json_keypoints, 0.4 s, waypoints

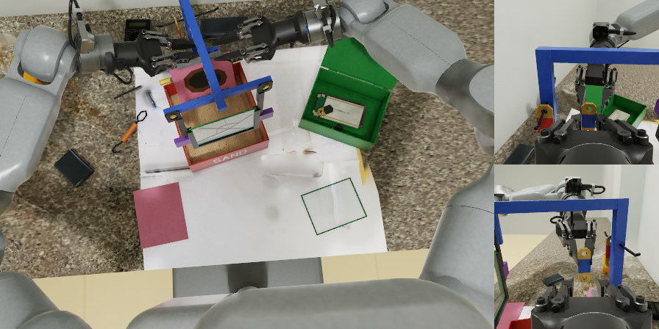R 577 30 262, -9 97 -24, 100 9 0, 36. L 573 74 278, 21 -91 -35, -97 -24 5, 22. Camera 129 1 1044, 24 -2 -97, -7 -100 0
{"right": {"points": [587.3, -85.5, 290.8, 548.9, 27.8, 261.7, 604.2, 32.9, 261.5]}, "left": {"points": [547.9, 183.8, 320.1, 552.8, 69.3, 278.6, 593.6, 79.5, 276.6]}}

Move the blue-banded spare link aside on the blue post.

{"right": {"points": [582.5, -46.0, 282.3, 545.6, 67.8, 252.8, 601.8, 72.1, 252.7]}, "left": {"points": [547.7, 183.7, 320.3, 555.9, 70.1, 278.6, 590.2, 78.7, 276.9]}}
